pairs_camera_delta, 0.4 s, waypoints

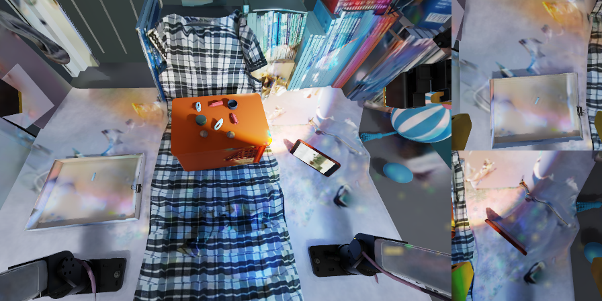R 366 -102 348, -3 0 100, 100 -3 3, 94. L -403 -76 297, -6 -2 100, 100 -3 6, 94. Camera 561, 3 -47 -88

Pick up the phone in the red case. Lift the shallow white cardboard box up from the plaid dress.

R: position x=-12 y=+33 z=+62 rotation rx=+0.7 ry=-10.8 rz=-12.1 | L: position x=-52 y=+81 z=+46 rotation rx=-5.4 ry=+0.6 rz=-1.1
